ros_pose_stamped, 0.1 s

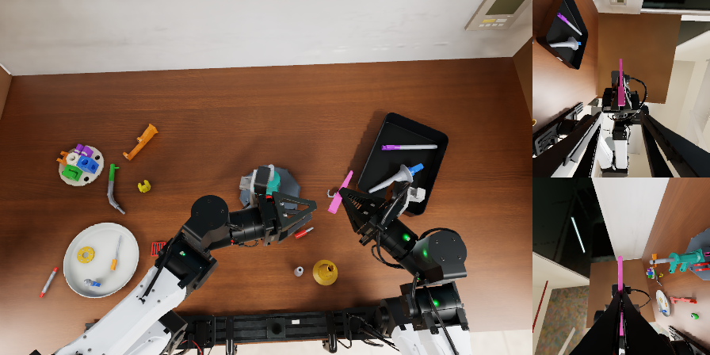R 231 -128 287, 74 67 -1, -8 7 -99, 4. L 199 -53 295, 20 -98 -8, 8 -6 99, 48. Camera 30 31 903, 37 -2 -93, -5 -100 0
right_pose: {position: {x: 0.2308, y: -0.1283, z: 0.2867}, orientation: {x: -0.632, y: 0.322, z: -0.250, w: 0.658}}
right_gripper: {position: 0.0040}
left_pose: {position: {x: 0.1990, y: -0.0525, z: 0.2947}, orientation: {x: 0.727, y: 0.098, z: 0.046, w: 0.678}}
left_gripper: {position: 0.0483}

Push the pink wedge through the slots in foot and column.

right_pose: {position: {x: 0.2306, y: -0.1282, z: 0.2869}, orientation: {x: -0.632, y: 0.322, z: -0.251, w: 0.659}}
right_gripper: {position: 0.0000}
left_pose: {position: {x: 0.2039, y: -0.0717, z: 0.2926}, orientation: {x: 0.728, y: 0.105, z: 0.049, w: 0.676}}
left_gripper: {position: 0.0478}
